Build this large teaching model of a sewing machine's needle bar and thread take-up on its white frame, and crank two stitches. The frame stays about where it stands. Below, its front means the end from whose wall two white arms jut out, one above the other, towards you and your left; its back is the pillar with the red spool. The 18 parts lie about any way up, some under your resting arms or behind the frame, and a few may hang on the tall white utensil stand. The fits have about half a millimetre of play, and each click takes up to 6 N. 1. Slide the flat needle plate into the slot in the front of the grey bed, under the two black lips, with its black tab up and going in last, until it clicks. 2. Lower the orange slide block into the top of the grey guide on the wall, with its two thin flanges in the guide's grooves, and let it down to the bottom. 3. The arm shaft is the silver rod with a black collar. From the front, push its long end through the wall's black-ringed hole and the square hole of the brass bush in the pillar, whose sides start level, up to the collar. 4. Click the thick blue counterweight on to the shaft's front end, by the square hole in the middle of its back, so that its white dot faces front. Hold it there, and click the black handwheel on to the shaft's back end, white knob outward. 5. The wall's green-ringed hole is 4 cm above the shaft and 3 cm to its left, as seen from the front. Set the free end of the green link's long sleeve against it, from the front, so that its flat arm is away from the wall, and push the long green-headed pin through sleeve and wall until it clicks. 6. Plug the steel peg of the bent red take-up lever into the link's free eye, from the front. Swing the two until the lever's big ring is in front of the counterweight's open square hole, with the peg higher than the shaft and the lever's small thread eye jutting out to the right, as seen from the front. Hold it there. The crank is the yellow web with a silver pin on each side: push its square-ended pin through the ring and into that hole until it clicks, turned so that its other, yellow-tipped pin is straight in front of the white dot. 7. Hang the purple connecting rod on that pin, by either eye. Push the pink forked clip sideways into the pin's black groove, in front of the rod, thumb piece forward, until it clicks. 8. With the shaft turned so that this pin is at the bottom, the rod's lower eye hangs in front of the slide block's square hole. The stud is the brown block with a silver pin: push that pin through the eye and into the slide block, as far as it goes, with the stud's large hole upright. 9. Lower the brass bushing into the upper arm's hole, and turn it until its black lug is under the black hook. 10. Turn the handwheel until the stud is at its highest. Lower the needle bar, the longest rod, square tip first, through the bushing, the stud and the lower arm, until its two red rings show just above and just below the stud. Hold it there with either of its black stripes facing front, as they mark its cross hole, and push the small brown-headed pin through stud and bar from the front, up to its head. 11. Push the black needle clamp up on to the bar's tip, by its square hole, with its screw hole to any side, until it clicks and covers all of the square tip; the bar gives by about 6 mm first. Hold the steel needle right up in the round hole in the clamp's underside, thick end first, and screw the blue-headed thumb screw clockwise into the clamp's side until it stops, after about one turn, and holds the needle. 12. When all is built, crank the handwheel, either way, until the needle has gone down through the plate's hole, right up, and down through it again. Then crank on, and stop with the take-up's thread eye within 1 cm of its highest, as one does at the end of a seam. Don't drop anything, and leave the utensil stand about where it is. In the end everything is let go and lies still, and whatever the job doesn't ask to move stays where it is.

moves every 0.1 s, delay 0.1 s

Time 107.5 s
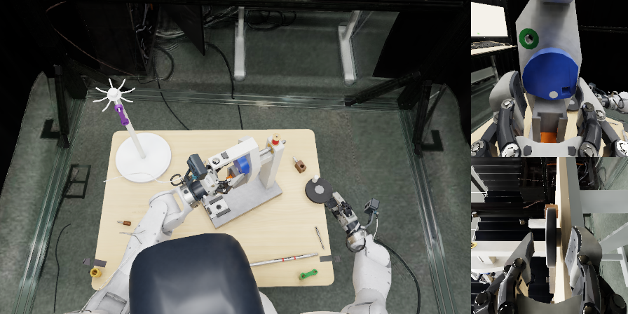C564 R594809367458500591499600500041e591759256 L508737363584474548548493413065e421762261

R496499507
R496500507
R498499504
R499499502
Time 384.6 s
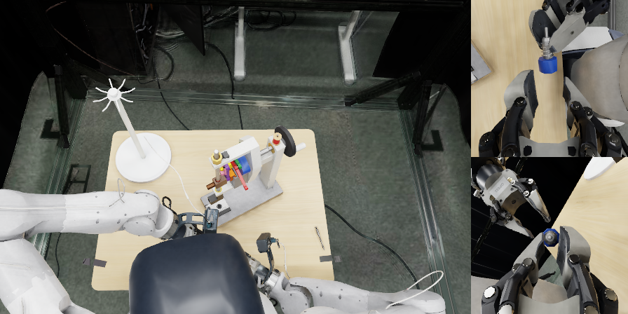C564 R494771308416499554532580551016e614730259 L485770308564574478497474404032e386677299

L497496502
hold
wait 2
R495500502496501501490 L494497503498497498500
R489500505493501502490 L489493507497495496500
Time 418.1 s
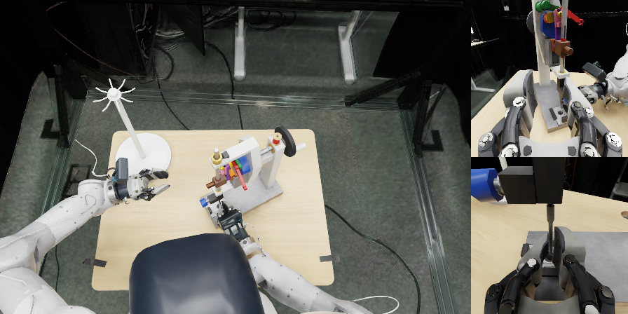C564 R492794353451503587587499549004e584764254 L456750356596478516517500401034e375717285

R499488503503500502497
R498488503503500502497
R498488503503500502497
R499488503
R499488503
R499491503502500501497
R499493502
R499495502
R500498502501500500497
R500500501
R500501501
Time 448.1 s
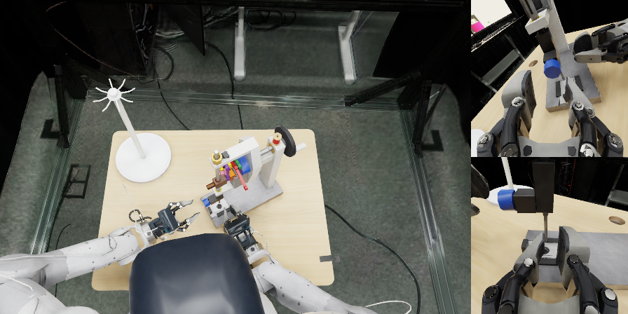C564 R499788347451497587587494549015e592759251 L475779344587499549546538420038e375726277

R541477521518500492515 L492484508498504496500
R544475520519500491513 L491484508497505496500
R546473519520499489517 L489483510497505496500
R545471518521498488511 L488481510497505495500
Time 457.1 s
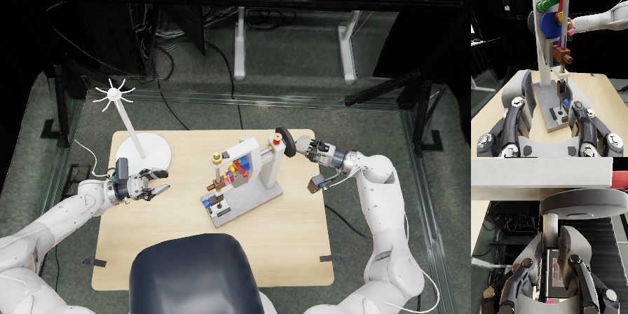C564 R550746381406502535498400501018e604732280 L456750356596478517517500401038e375717285

R507478487
R504475493
R501473498
R497472505
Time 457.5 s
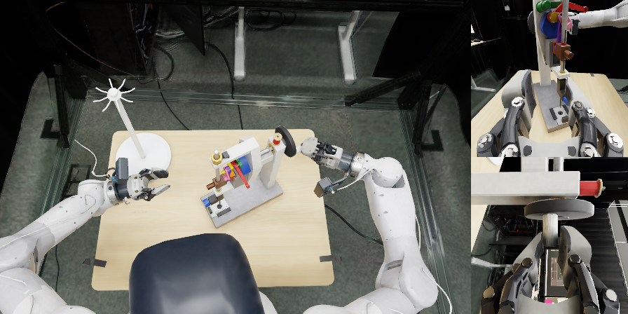C564 R552738377406502535498400502018e608729277 L456750356596478517517500401038e375717285

R494472509
R491478514
R489485516
R488492519
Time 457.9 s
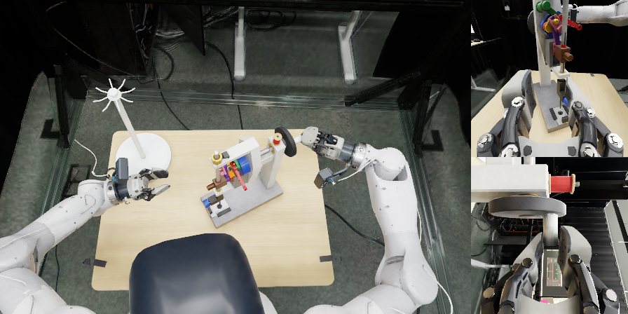C564 R550730381406501535499400501018e607728279 L456750356596478517517500401038e375717285

R488496520
R489504520
R489509519
R491515516
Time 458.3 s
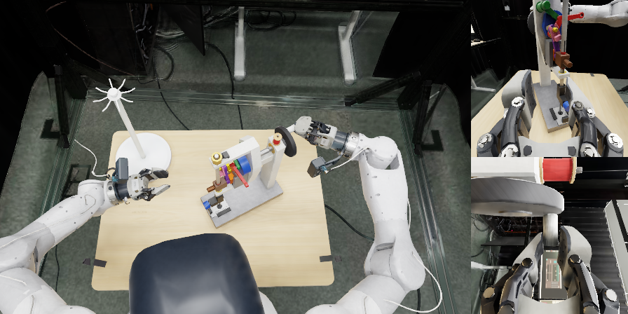C564 R546729389406501535499400500018e601728287 L456750356596478517517500401038e375717285

R493519513
R496522508
R498525504
R502526498
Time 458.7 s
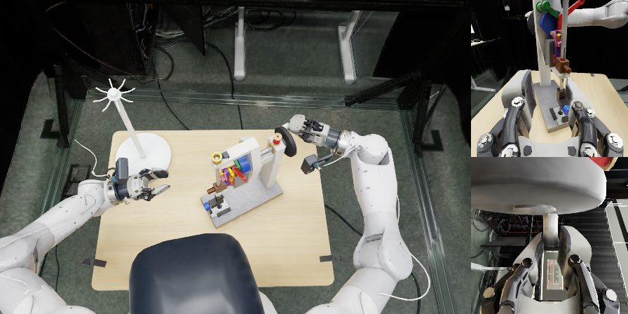C564 R543735394406500535500400500018e596730292 L456750356596478517517500401038e375717285

R505529493
R504520493
R505516490
R506512488
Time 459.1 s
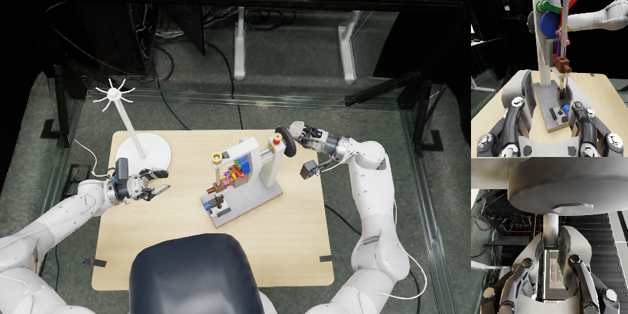C564 R544743392407501536499400500018e596732291 L456750356596478517517500401038e375717285

R506512487
R504506492
R503503493
R504502492
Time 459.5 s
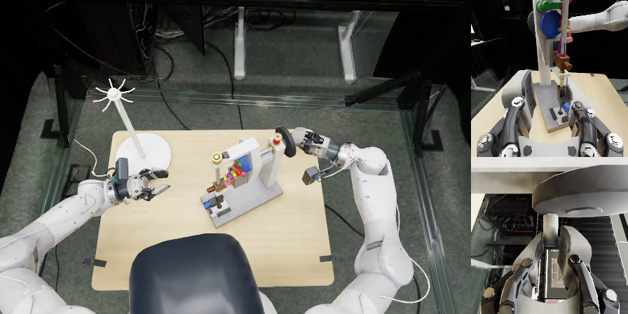C564 R546746389407501536499400501018e598733288 L456750356596478517517500401038e375717285

R504502491
R504501492
R504500492
R504500493
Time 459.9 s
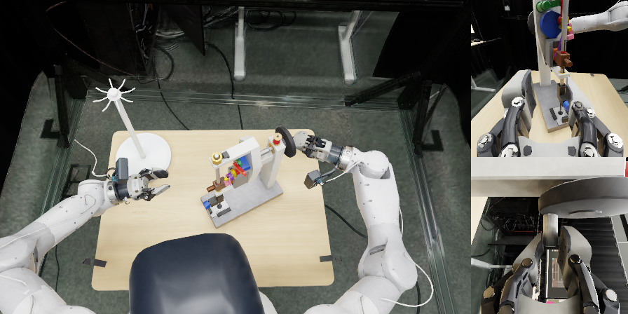C564 R548747386407502536499400501018e600733285 L456750356596478517517500401038e375717285

R503499494
R502499496
R501499498
hold
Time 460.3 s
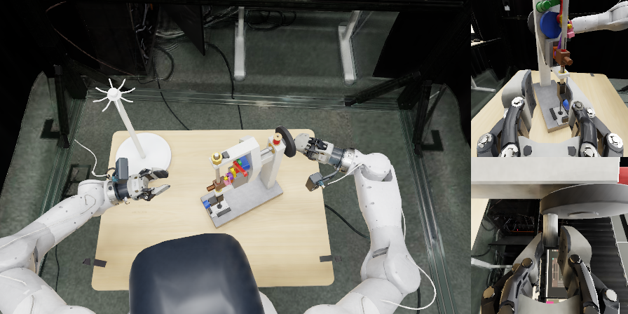C564 R548747385407502536499400501018e601733284 L456750356596478517517500401038e375717285

hold
R500499499500500501520
R500499499500500501520
R500501499500500500514
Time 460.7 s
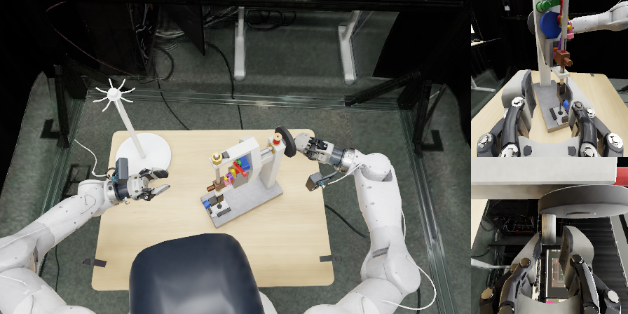C564 R548747385406501535500400501028e601733284 L456750356596478517517500401038e375717285

R501502500
R501502500
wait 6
R505501498
R511501496
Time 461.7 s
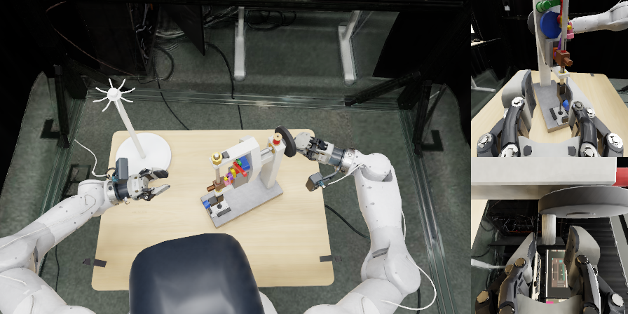C564 R548747384406501535499400501036e601733283 L456750356596478517517500401038e375717285

R520500493
R525499492
R526500492
R522500494
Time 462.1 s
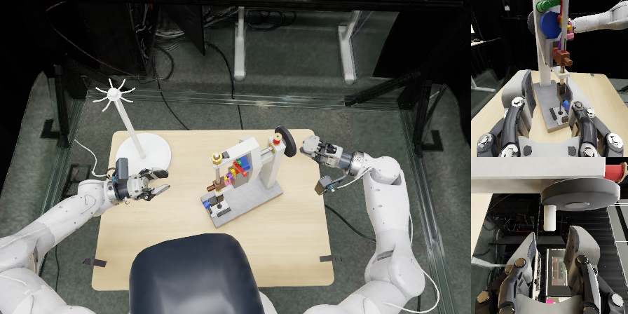C564 R556747381406501535499400501036e603732282 L456750356596478517517500401038e375717285

R518500495
R510499497
R508499498
R508499497
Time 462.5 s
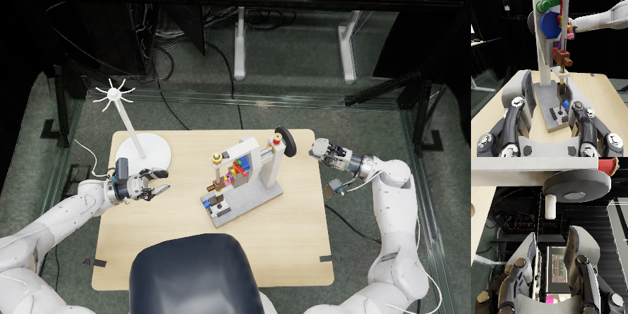C564 R562747379406501535499400501036e604731280 L456750356596478517517500401038e375717285

R509499497
R508499498
R507500498
R507499498
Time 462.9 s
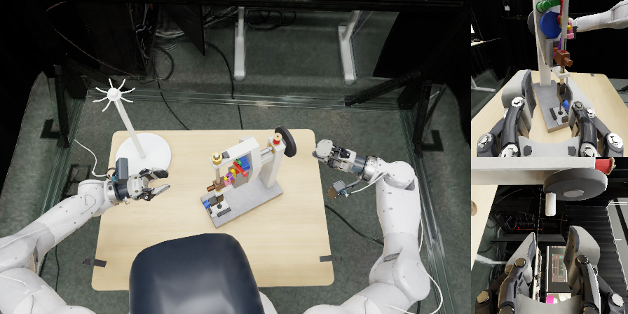C564 R564747378406501535499400501036e605731280 L456750356596478517517500401038e375717285

R507499498
R506499499
R503499500e503494500
R501498500e503495500
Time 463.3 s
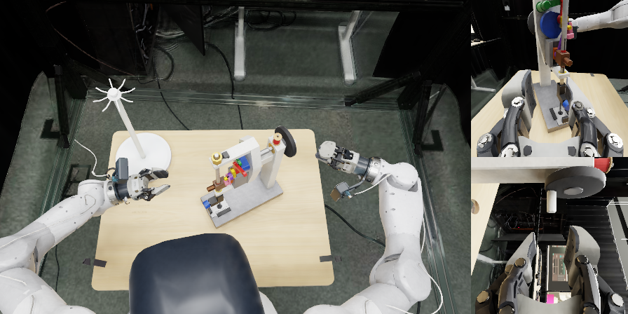C564 R567747377407500536500400501036e605731280 L456750356596478517517500401038e375717285

hold
hold
hold
hold
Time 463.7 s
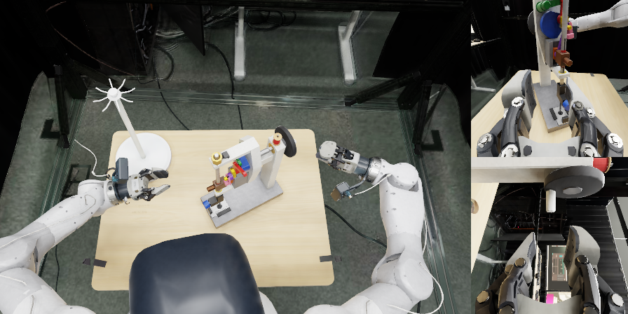C564 R567747377406501535499400501036e606730280 L456750356596478517517500401038e375717285

hold
hold
hold
hold
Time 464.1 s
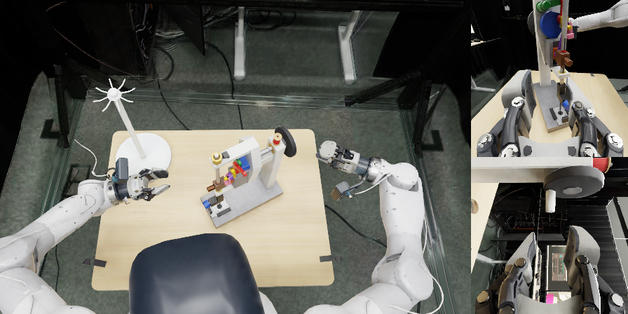C564 R567747377406501535499400501036e606730280 L456750356596478517517500401038e375717285

hold
hold
hold
hold
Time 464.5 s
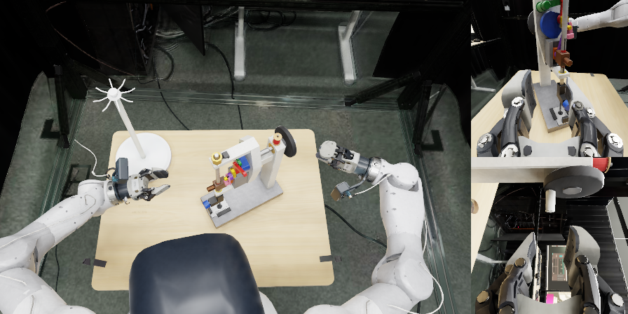C564 R567747377406501535499400501036e606730280 L456750356596478517517500401038e375717285

hold
hold
hold
hold
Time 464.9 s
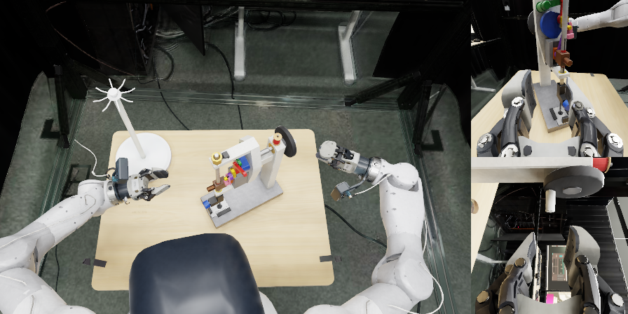C564 R567747377406501535499400501036e606730280 L456750356596478517517500401038e375717285

done
